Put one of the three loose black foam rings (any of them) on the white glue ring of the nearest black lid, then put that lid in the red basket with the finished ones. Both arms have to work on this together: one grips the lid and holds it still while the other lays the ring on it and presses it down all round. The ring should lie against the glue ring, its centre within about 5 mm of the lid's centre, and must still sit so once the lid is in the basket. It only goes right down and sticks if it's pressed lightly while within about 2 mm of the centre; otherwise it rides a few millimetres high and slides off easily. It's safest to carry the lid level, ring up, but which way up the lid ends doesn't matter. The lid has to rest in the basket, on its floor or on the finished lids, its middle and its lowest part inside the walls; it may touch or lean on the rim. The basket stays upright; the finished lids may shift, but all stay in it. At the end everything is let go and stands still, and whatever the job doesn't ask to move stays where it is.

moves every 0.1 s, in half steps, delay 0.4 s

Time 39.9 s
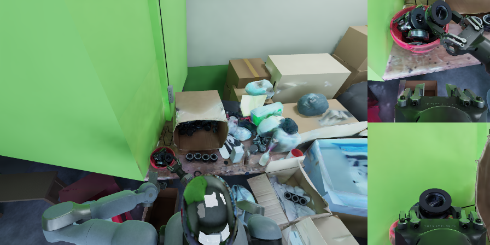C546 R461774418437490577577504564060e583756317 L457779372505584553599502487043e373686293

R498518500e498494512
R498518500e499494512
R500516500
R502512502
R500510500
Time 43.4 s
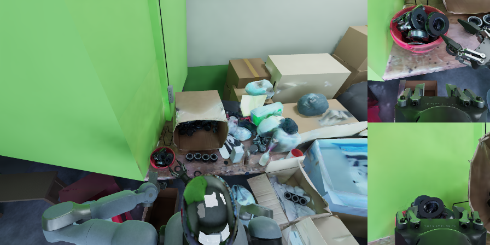C546 R470775408437491577577504564069e594755312 L457779372505584553599502487043e373686293

hold
hold
hold
hold
hold
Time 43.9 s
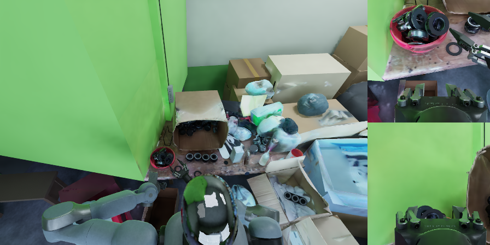C546 R473768404437490577577504564069e600753310 L457779372505584553599502487043e373686293

hold
hold
hold
hold
hold
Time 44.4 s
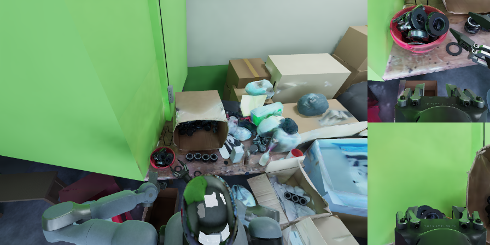C546 R473768404437491577577504564069e600753310 L457779372505584553599502487043e373686293

hold
hold
hold
hold
hold
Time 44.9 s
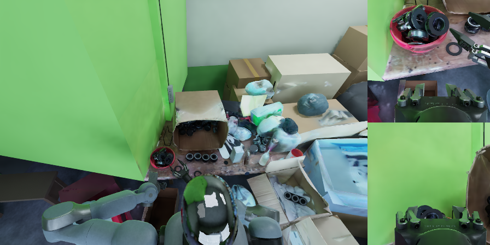C546 R473768404437491577577504564069e600753310 L457779372505584553599502487043e373686293

done
